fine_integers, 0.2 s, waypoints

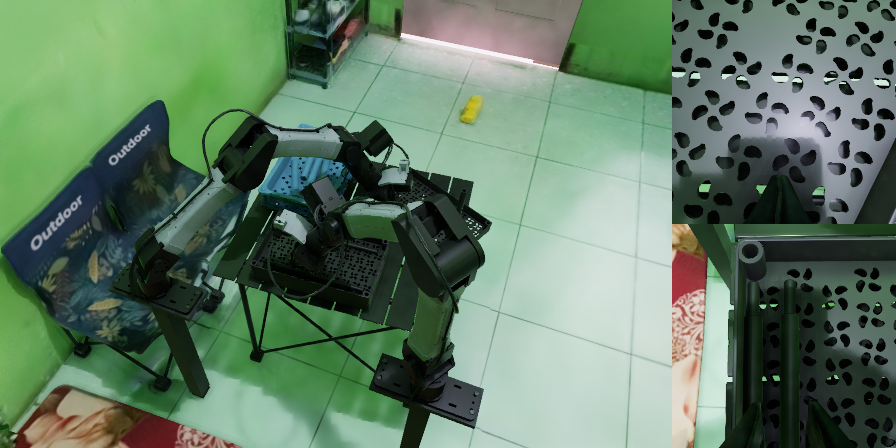R 144 34 90, -4 58 -82, 100 7 -1, 21. L 434 -99 23, 7 -61 -79, -99 -12 0, 0. Camera -497 -318 1034, 61 25 -75, 37 -93 0
14418,3443,8957,-18003,-19208,-5661,2060,43395,-9888,2272,19630,-17445,6642,0

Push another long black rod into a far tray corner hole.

14872,4902,8225,-18087,-19222,-5615,2398,43182,-9482,1548,19959,-17444,6259,0
